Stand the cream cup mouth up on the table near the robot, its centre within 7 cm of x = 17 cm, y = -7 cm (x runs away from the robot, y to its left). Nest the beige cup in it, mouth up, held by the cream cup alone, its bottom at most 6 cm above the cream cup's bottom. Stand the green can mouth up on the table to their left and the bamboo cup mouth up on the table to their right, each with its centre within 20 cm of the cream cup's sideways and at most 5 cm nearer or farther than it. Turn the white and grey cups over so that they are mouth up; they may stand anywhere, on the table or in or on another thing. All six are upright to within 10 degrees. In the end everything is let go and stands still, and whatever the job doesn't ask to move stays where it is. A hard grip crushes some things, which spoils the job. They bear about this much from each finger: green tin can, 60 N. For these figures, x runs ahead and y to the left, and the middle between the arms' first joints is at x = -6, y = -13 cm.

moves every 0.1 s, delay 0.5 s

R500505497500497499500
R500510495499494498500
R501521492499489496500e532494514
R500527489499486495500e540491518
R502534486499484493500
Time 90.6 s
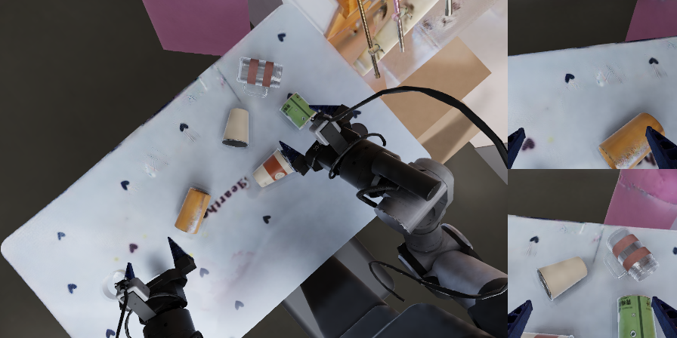C587 R526671284436556553563498578104e606669212 L445672212455557569584500555103e507670124

R501532485499483494500
R502533486499484494500
R501532486500484494500
R500531486500484493500
R501529487500484493500
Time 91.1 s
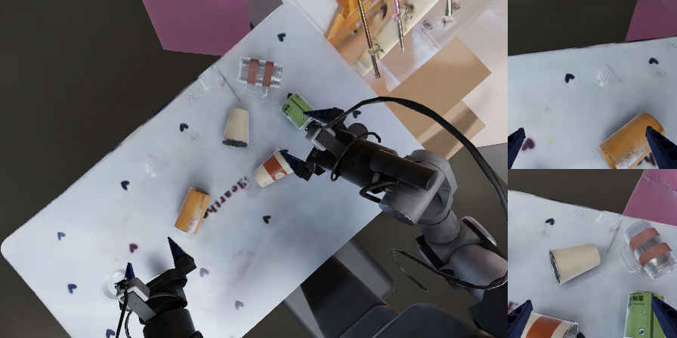C587 R525679279431559540548496588104e615667216 L445672212455557569584500555103e507670124

R500524489501483494500
R500522491501484495500
R500520492502484495500
R500518492502484495500
R500511496501491497500
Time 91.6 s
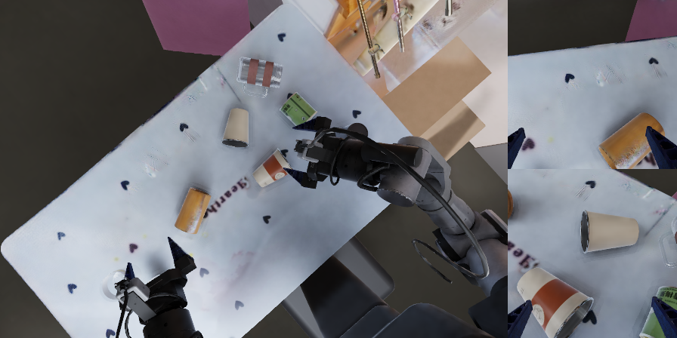C587 R525695271429568516515492599104e623663221 L445672212455557569584500555103e507670124

R500508497501490496500
R500509495503485495500
R500508497504483495500
R501508497503483495500e497485525
R500506498503484495500e497483526
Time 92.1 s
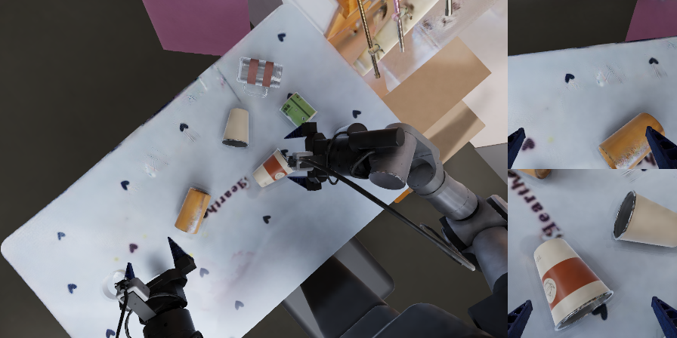C587 R525704267432573501489489599104e623660228 L445672212455557569584500555103e507670124

R501507498504484496500
R500504498502490498500
R501505499502492497500
R501505498504488497500e498485519
R500504499502492498500e502483518
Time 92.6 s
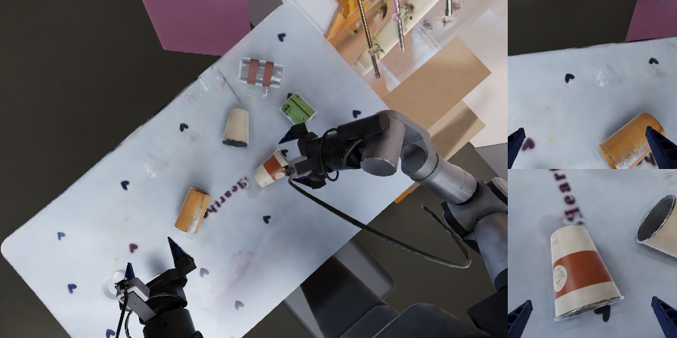C587 R525708264439578487461485591104e621656237 L445672212455557569584500555103e507670124

R501503501501496498500
R501503498501497499500
R501502499
Re502494505
Re502494505
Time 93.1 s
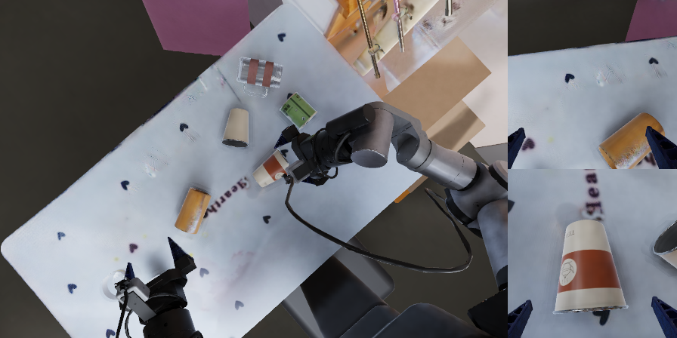C587 R525710263447582479442483580104e619650245 L445672212455557569584500555103e507670124

hold
hold
hold
hold
R497504499
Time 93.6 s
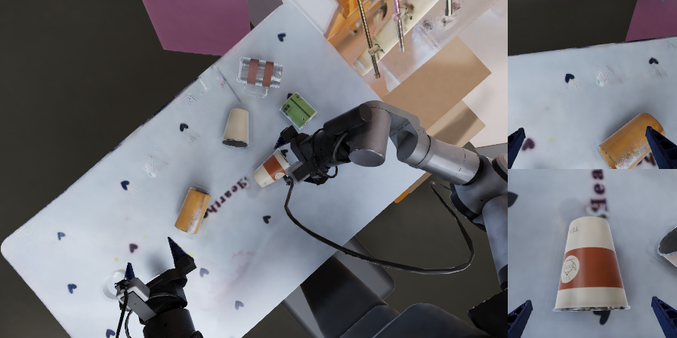C587 R525711263448583479440483578104e619648248 L445672212455557569584500555103e507670124

R494508498
R491517496
R488522495e490499504
R488524494e489497506
R490524495
R491521495
R492517496
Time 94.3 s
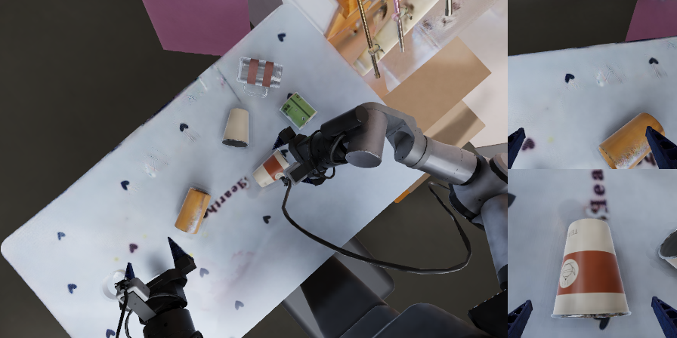C587 R523714262448583479440482578104e617648248 L445672212455557569584500555103e507670124

R494512499e493495507
R496509498e496491510
R501505501500500499460
R502502500500500499460
R501501502500500500460
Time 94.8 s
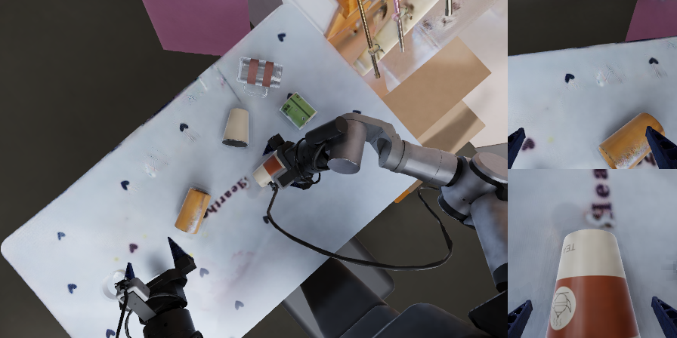C587 R517723259448583478440483578104e613649248 L445672212455557569584500555103e507670124

R501501501500500500460
R501501501500500500460
R501501501500500500460
R501501500500500500460
R501493500
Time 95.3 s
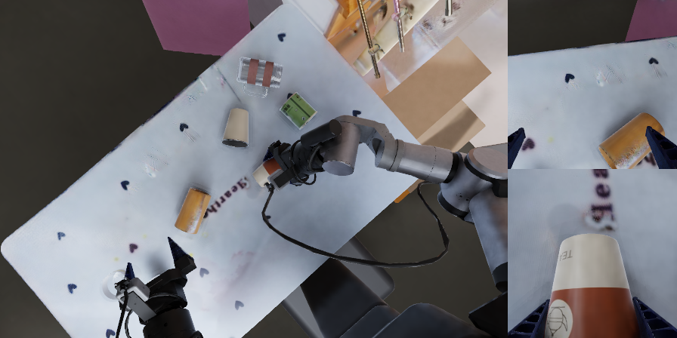C587 R516726259448583478440483578070e611648250 L445672212455557569584500555103e507670124

R501485500
R499482500
R498482500e503487511
R498488500e502489509
R499495500
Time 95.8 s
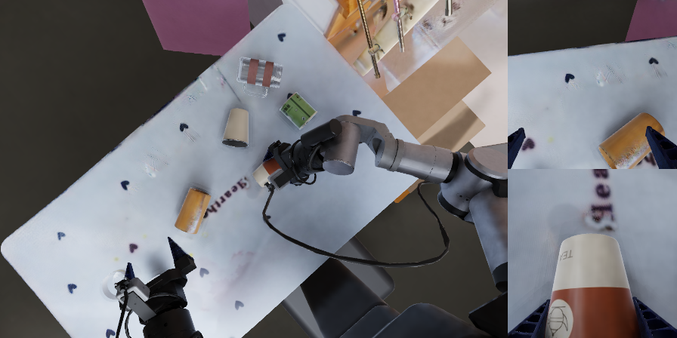C587 R516725259448583478440483578070e611647251 L445672212455557569584500555103e507670124

R499499498
R499499498
R499499498
R499499499
hold
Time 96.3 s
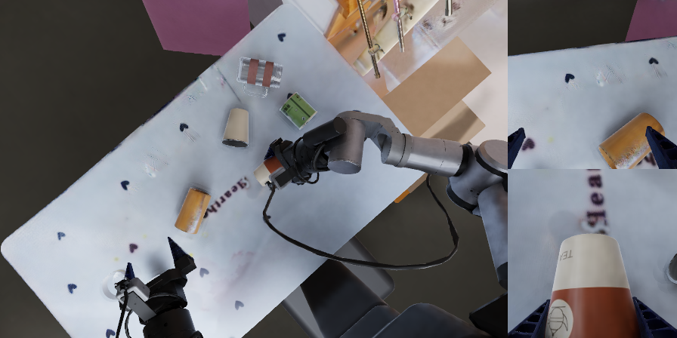C587 R516720259448583478440483578070e613643253 L445672212455557569584500555103e507670124

hold
R500498497501503498490 L501504496500498500500
R500497495502506497490 L502508492501496501500
R500495490503510495490 L505515485502493501500e516500472
R501494487504514492490 L506521480502491501500e521498464
R500493482503514492490 L507525477501490501494
R498492482503514492490 L508524477502489501494
R499493484503515491490 L508524477502489501493e532492474
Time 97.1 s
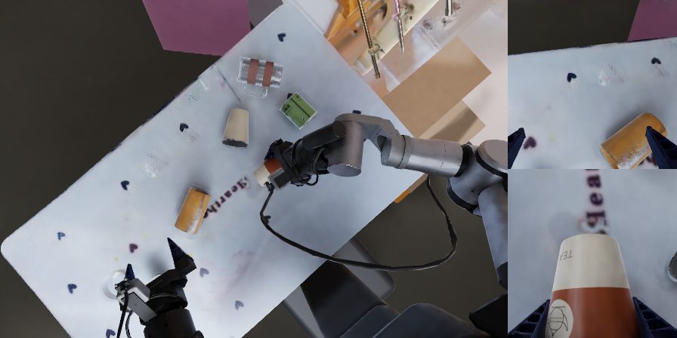C587 R516719258449584482444483581070e612644253 L445674210452556568582501557103e511670121

R498493483503515491490 L508525476501490501500e526490473
R499494484502516491490 L508526477500491501495
R500496483501516491490 L508527477501489501500
R500497484501516491490 L508526477502489501500e531488490
R500498491500509494490e480501496 L507517487501494500500e507493486
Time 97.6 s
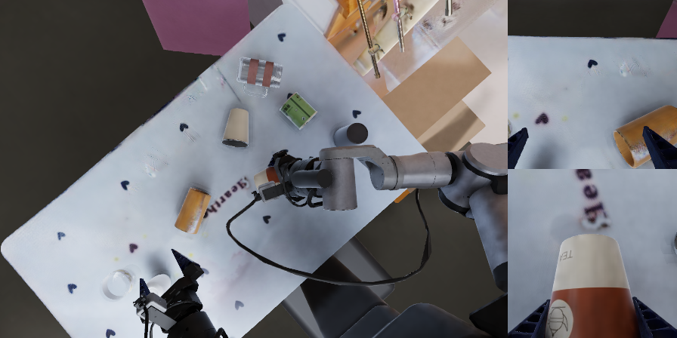C587 R517717253459591499465485592070e608646252 L447683200439551560571500571098e525669111

R499499498e493498501 L504507497e492498489
R501500496500507495490 L503509492500496501500
R501500495500507496490e487500497 L502509492500496501500e505497496
R498499497e494499500 L504509496e493499492
R502500495500508495490 L502507493500496501500
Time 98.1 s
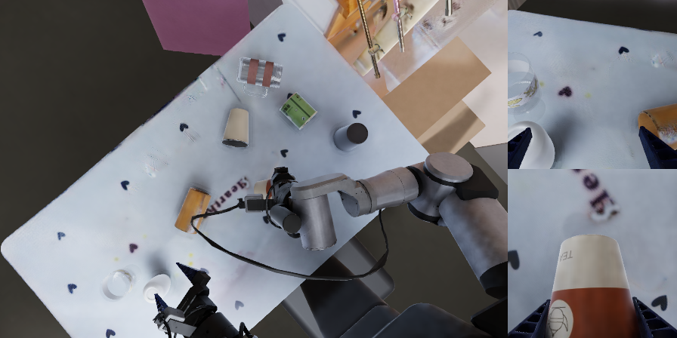C587 R517714244476597510490487599070e593650248 L450695188427548549556500583092e539664103

R501499494500507496490e486499497 L502506495501495501500e504498499
R499499497e494498500 L503507497e493500494
R502500495500508495490 L502507494500496501500
R500499493499507496490e486498497 L502507494500496501500e502499499
R499499490498509495490 L505512492500494500500e505499500
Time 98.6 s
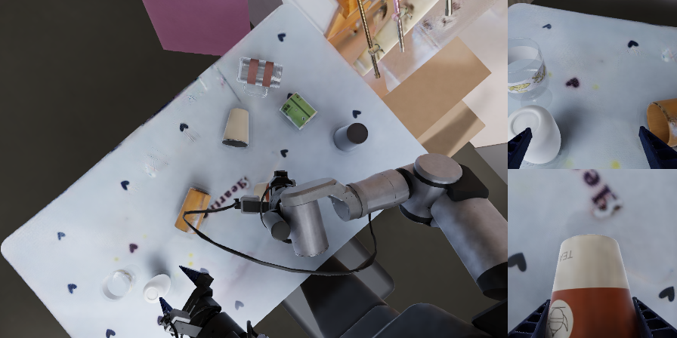C587 R518714242484598512500488599070e588650247 L450697185423545545551501586092e539662099

R502500496500508495490e488496499 L501506495500496501500e498500499
R499499490499509494490e481493498 L504511493501494501500
R501500495499507496490e488495499 L501506494500496501500e499500499
R500500492498509495490 L505510495500494500500e497502502
R502501495499508495490e489497497 L500502498500496502500e492503500
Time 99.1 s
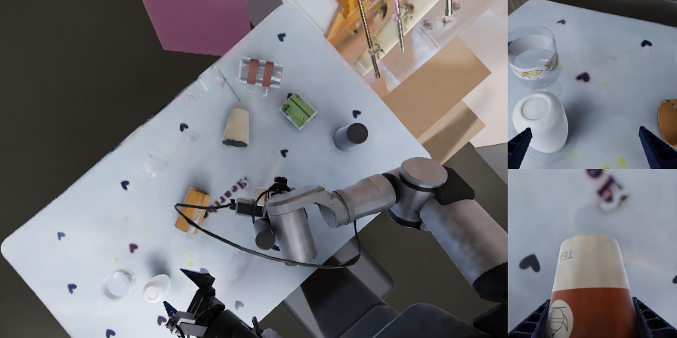C587 R518714239490599512509489599070e582649245 L451700182420545539544500590092e541662099

R500499491498510494490 L504506499500495501500
R502500488497514492490 L501505495501491502500
R500499490497509495490e487494497 L503506498501494500500e492505505
R501499491497510495490e487490500 L501505498500493501500e484506502
R502500490497515492490 L500503498500491503500
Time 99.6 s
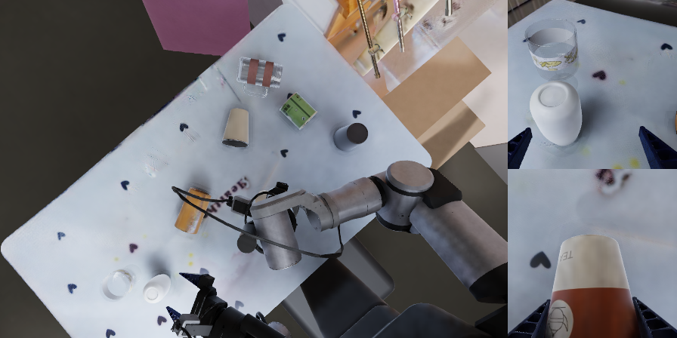C587 R518714235501599510524490597070e575647243 L451703179415542531535500594092e541662100

R501500485495517491490 L503505499501490502500
R501500484494517492490 L502506496500490502500e491507513
R501500484493517492490e487488500 L502505496500491502500e484507510
R502500484493517492490e488486503 L501503499500495502500
R501500490495517493490 L501503500
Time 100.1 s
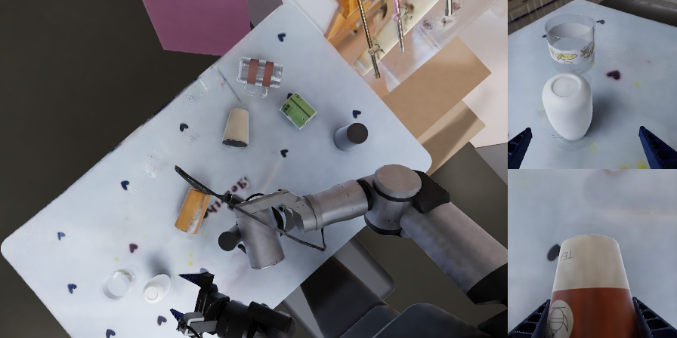C587 R519714228514599502544491589070e567644241 L452705177410539518519500598092e538664104

R502500485493517493490 Le483503498
R500500483491517494490 Le478504496
R501501483491517494490e499496503 L500498503
R502501483491517495490e502496507 L501499502
R502501488492516495490 Le481502498
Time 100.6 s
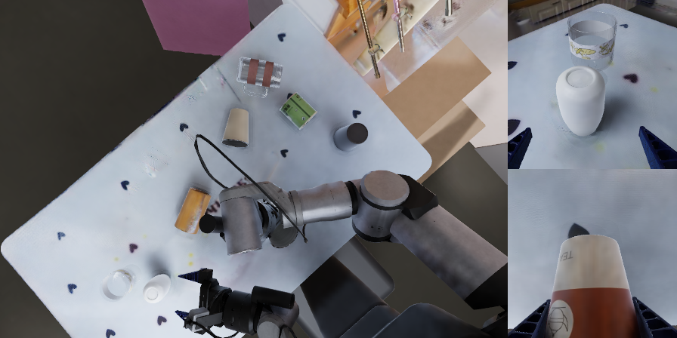C587 R520714220526595484569493572070e561641239 L452707175407536506507500600092e535667109

R502502485491517496490 Le474503497
R501503484490517496490 L499498503
R501504484489517497490e514505508
R500505487489517498490e517504510 Le477501499
R504508493491516498490 Le473501499
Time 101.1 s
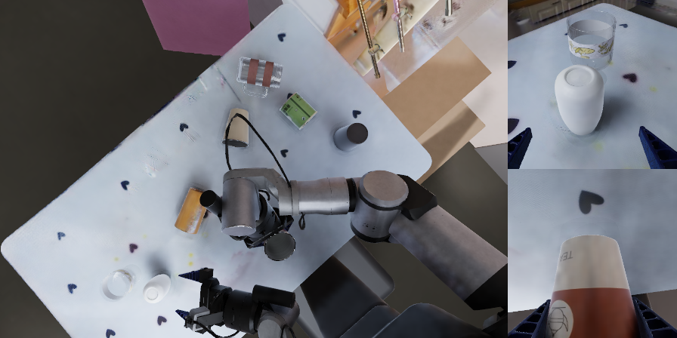C587 R519714211526589463585496552070e561640239 L453707175407536506506500600092e531668108

R502507493490517498490 L499498502
R501506496489517499490
R500506498490516500490
R501507499491514500490 Le480500501
R500504499494509500490 Le480500501
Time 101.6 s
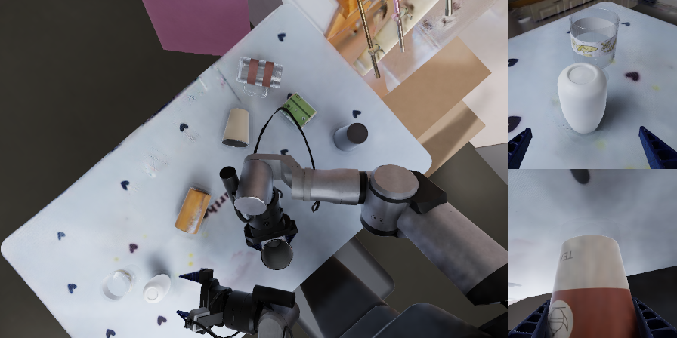C587 R519716204514578439598499521069e568644241 L452707175407536506507500600092e523668107

R500505500497505500490e506501502
R500505500498504501490e504500502
R502505501
R502503500
R500503499
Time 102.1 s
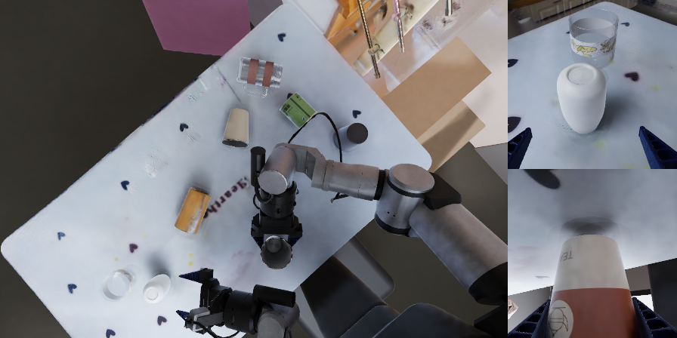C587 R519719202498568426600500497069e577650242 L452707175407536507507500600092e518668107

R500502499
hold
hold
hold
R500500500500500500533
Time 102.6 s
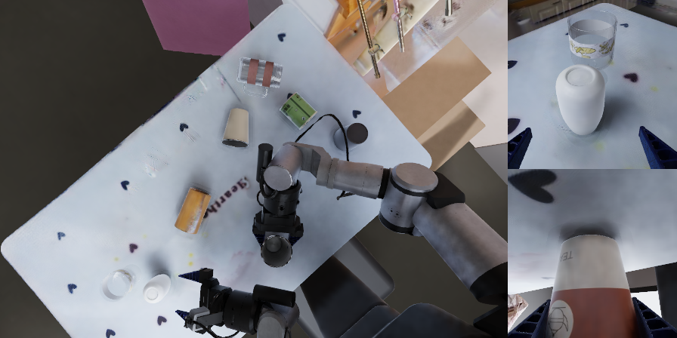C587 R519720202495566425600501494069e579650242 L452707175407536506507500600092e517668107

R500500500500500500533
R501493505500500500528 L494504499
R501487510500500500508 L489508499
R502478518501499500500 L482512499
R503473521503499500500 L478515499
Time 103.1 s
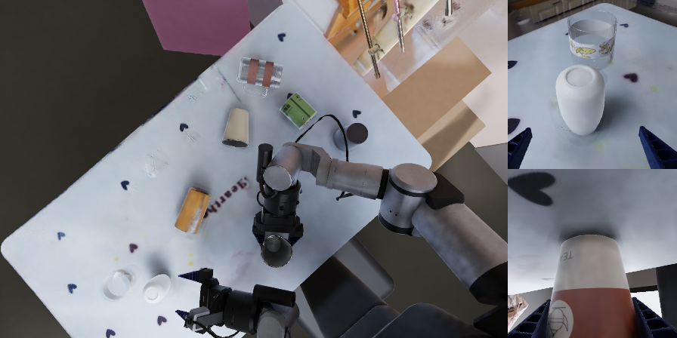C587 R519721202495566425600501493072e579650242 L452707175407536506507500600092e516668107

R502477518503499500500 L480512498e482499504
R509479515506498500500 L478513498e481499505
R516478516509498500500 L474516500
R524483512510497501500 L474517499
R528489505510497500500 L477515498
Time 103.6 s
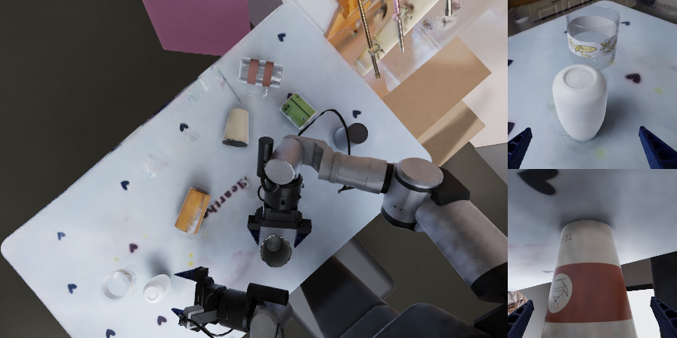C587 R520714207496567426600500494101e581648246 L448711175407536507507499600092e513668107

R527493502511497500500 L485510499
R524494502511497500500 L490506499
R522495501510497500500 L495503500500499501460
R520496502510497501500 L497501499499499501460
R516497501511497501500 L500493499499500500460
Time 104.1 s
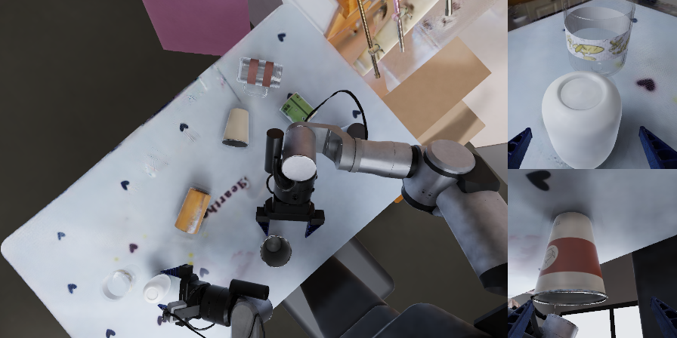C587 R527704215498576435600500496101e590642253 L436719175407536507507499600092e506668109

R512498501510498500500e508489507 L500486499500500500460
R507499499506498500500e504491505 L499488499501500500460
R505499501506498500500 L500491499500500500460
R505499501507498500500 L500491498500500500460
R505499502507498501500 L500491499
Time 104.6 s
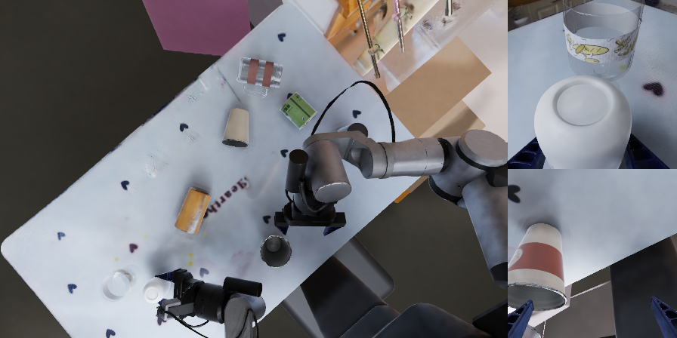C587 R539701217500588453600500501101e601638258 L433720174407536506506501600057e504667111

R503500501504499500500 L500495498
R504499501505499500500 L500498499
R505499502509498500500
R505499501507498501500
R505499500506498501500
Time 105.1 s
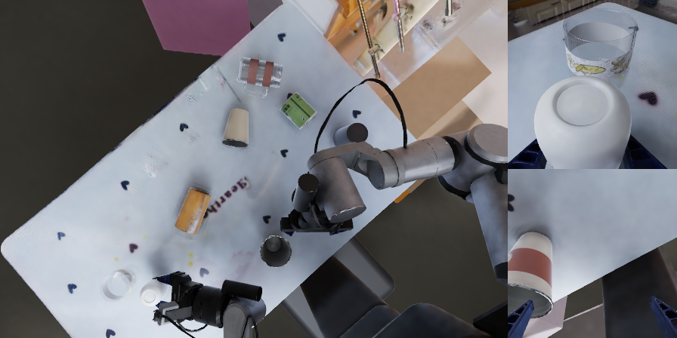C587 R542701217501593464600500503101e603635260 L432715175407536506507500600057e504667109

R506499502507498500500
R505499500505498500500
R502499501503499500500e499492504
R503500501503500500500e499491505
R502499501
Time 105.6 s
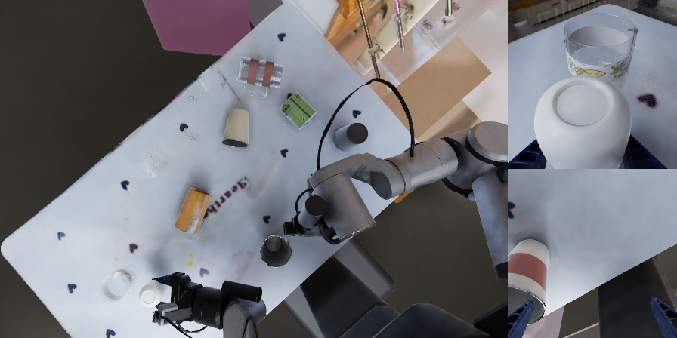C587 R543700217501596473600500505101e603634260 L432714175407536506507500600057e504667109

hold
hold
hold
R503501506503499501500 L500500497499500496490
R507502511505498501500 L501500495499500493490
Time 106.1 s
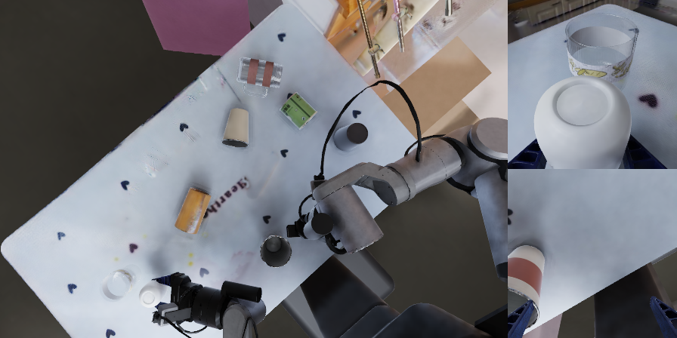C587 R545700217501598480600500507101e602631262 L432714174407536506507500600057e504667108

R514504518509497501500 L501497491500499488490
R519505525514496501500 L503497489499500483490
R522505527515495500500 L501495488500500482490
R522505526515495501500 L501496487500499481490
R522505527515496502500 L501496486500499481490
R523505526514496501500 L501496487500500482490
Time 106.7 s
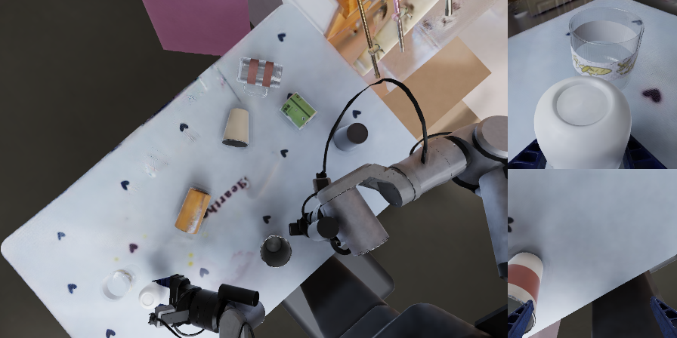C587 R547700222500599488600501509101e605629263 L433715172412546505506501600057e502665106

R523505526515495501500 L501498486499500482490
R523506526515495502500 L500498486499499482490
R524506525514496502500e522490498 L499498488499499482490
R523506525514496502500e523490497 L499500488499499481490
R522505525514495503500 L498503487499499481490
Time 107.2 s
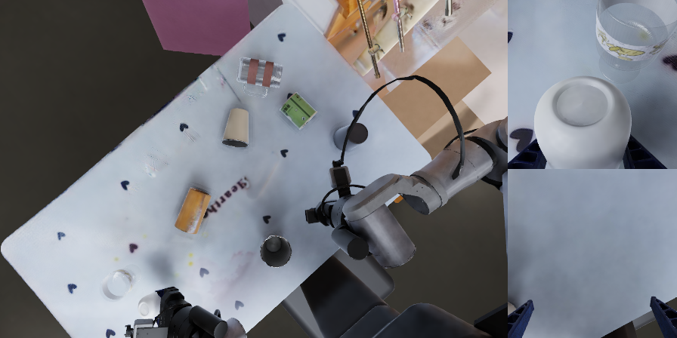C587 R557703238496599516599501517101e614625263 L435715165434575504507500600057e496661100

R523506523514495503500 L498505488499499482490
R522506521514496502500 L499508489499499482490
R520506518513496502500 L500510491499499481490
R518505516513496503500 L499512493498499480490e473484510
R518506516514497503500 L499513494498499480490e470482512
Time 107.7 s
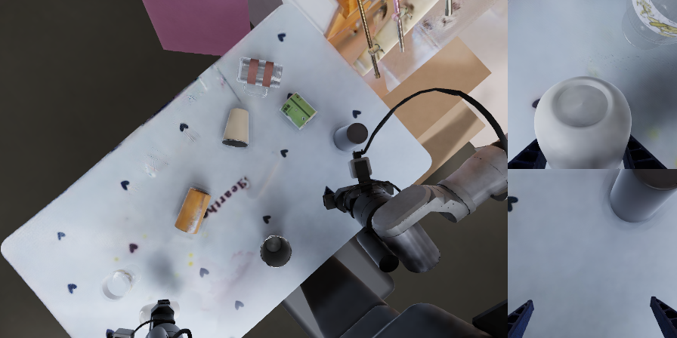C587 R567705253487589543597501525101e624621262 L438716158465594502507500600057e487657100

R516506513514497504500 L498513494498499481490
R514505510514496504500 L500514497498498481490
R512505506513496503500 L500514499499498484490
R510504505513496504500 L500513499499499486490e481487525
R508503504514496505500e512517483 L501511500499499492490e486488515
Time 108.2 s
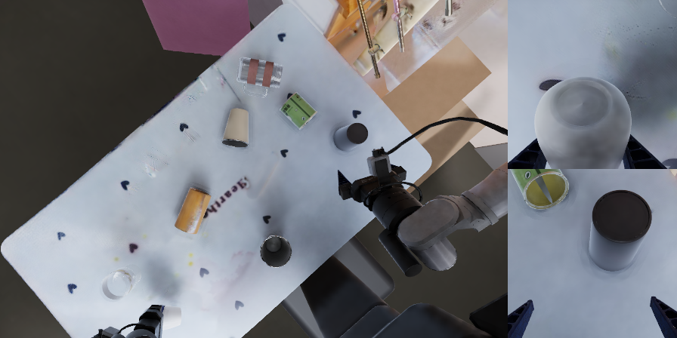C587 R574706265477573564594501533101e634622257 L439721154500600500508500600057e477652105

R509504504514497504500e511518482 L497507499
R509504505512498504500 L500503500500500499523
R507502506511497504500 L500501501500500499523
R506502504507498502500 L499500502500500503520
R505503502504499501500 L499500501501500508500
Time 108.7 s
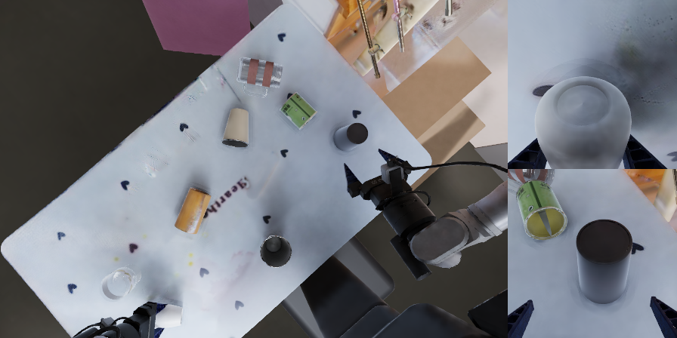C587 R577706269465554577592501540101e639627252 L439728153525597499507500600057e468647115

R503501501 L499500500501500513500e507498469
R503501500e506501494 L498500500501500517500e509496466
Re506500494 L500500500501502518500
L502501501502502517500
L501500501502501517500
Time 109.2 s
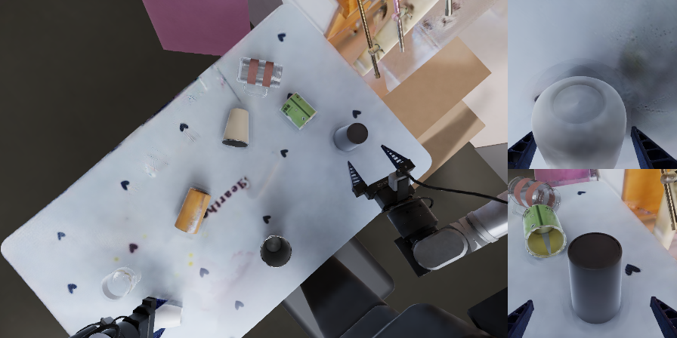C587 R580707271458537583589500545101e642633246 L439729153523597498506500600079e468646114

L501500501501501517500
L502500501501501517500
L503500502502501517500
L503501502502501517500
L503501502502501517500
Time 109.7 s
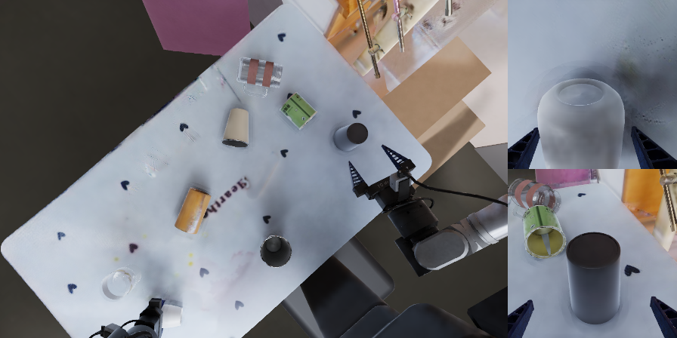C587 R580707271458536583589500545101e643633245 L437729152492600500505500600079e474646100

L504501502501501516500
Re505500495 L504501501501501516500
Re505500495 L503502502502501517500
L504503501502500516500
L504503500501500516500
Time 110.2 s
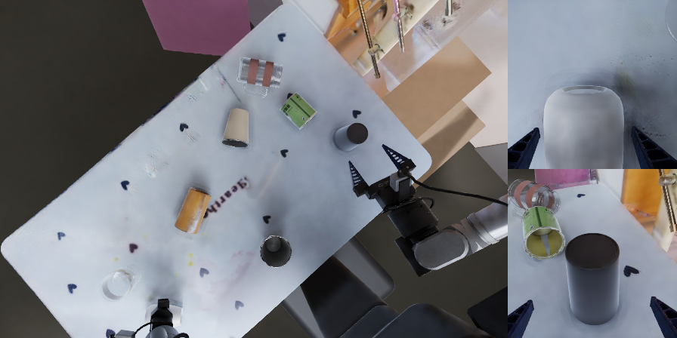C587 R580707271458536584589500545101e644633245 L435728152456590502506501600079e484650092

L502503499501500517500
L504504499500500512500
L504505499500501508500
L501502499500500504460e511504501
L503504498499500500460e508503501
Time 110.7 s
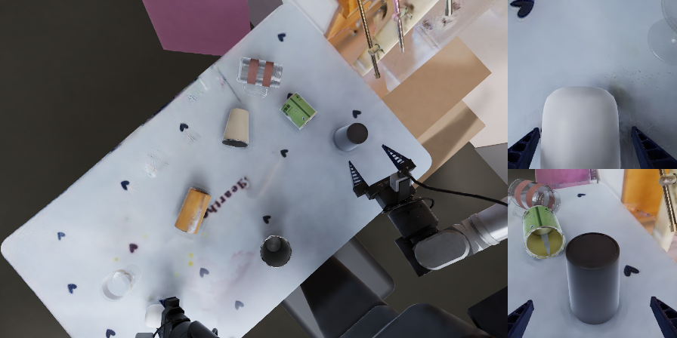C587 R580707271458536583589500545101e644633244 L434726153429570504506500600079e495655090

L500501500500500500460
L500501500500500500460
L500501499500500500460
L500501499500500500460
L500495499
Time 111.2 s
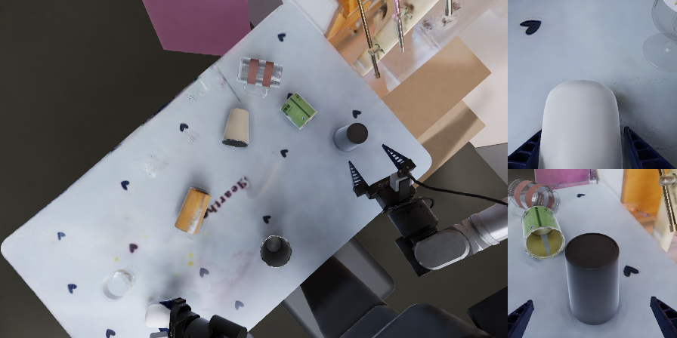C587 R580707271458536584589500545101e645633244 L434727153420560505506500600062e502658090

L500491500
L500489501
L500492501
L500493500
L500493501
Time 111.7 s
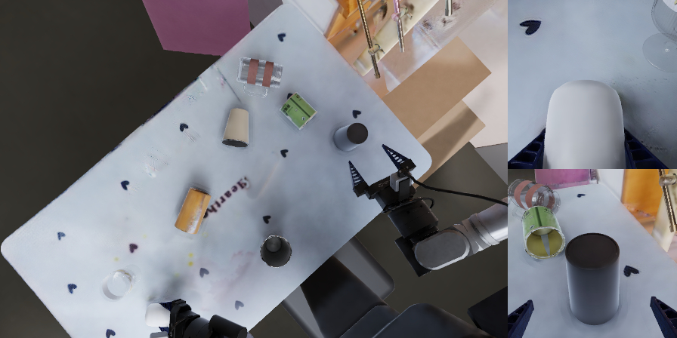C587 R580707271458536584589500545101e645633243 L435727153420560505506501600059e502658090

L500493501
L500493501
L500493500
L500495500
Re504500496 L500498501
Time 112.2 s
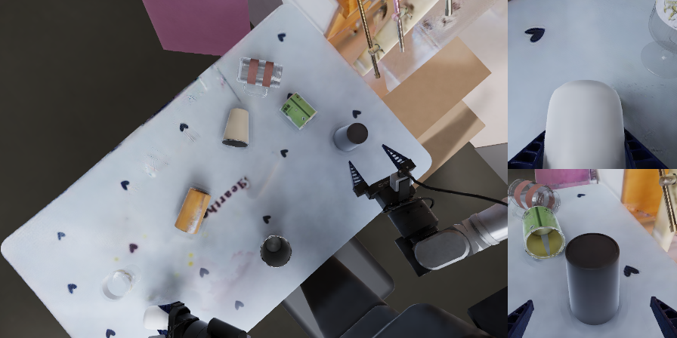C587 R580707271458536584589500545101e645633243 L434723153420560505506501600059e502657089

Re504500496
hold
hold
hold
L502498501500500497490
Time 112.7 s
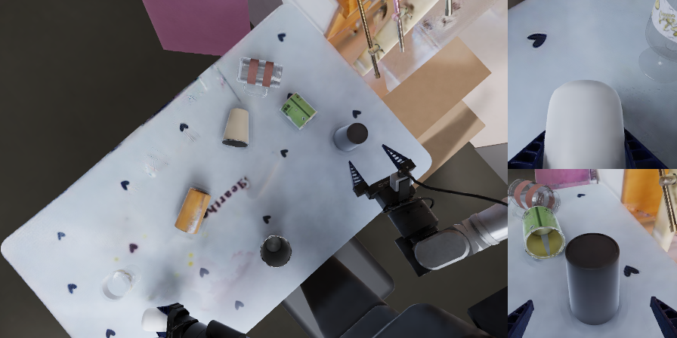C587 R580707271458535583589500545101e645633243 L434721153420560505506500600059e502657089

L505496501500500493490
L508491501500500488490
R500501499 L511490501500500484490
R500500500 L512489502500500483490
L513491501500500482490
L514492501500500482490
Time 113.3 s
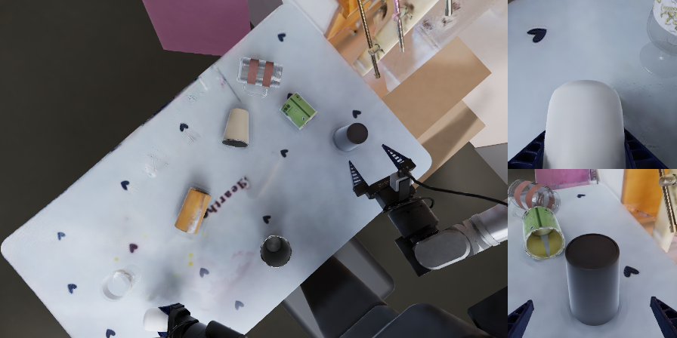C587 R580707271458535584589500545101e645633243 L436721152423564504506501600059e500656088

L513493501499500482490
L513496501499500482490
L513497500499500482490
L513498498499499482490
L513498499499499482490
